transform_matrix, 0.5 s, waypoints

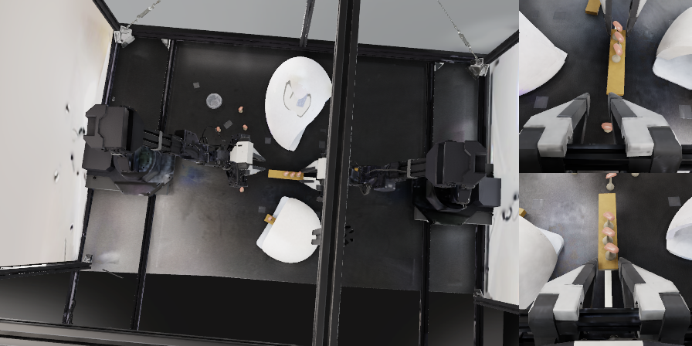R 3 -32 38, 1 80 -60, 100 0 1, 23. L 23 95 69, 4 -77 -63, -100 -6 1, 19. Camera -212 64 1488, 15 2 -99, 10 -100 -1
right matrix: -0.011 1.000 0.009 0.003 0.600 -0.001 0.800 -0.032 0.800 0.015 -0.600 0.038; gripper: 0.023
left matrix: 0.047 -0.998 0.041 0.023 -0.633 -0.061 -0.772 0.095 0.773 0.010 -0.635 0.069; gripper: 0.019

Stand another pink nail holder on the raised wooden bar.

right matrix: -0.011 1.000 0.010 0.003 0.600 -0.001 0.800 -0.032 0.800 0.014 -0.600 0.038; gripper: 0.000
left matrix: 0.327 -0.864 0.384 0.118 -0.541 -0.504 -0.673 0.265 0.775 0.013 -0.632 0.049; gripper: 0.025
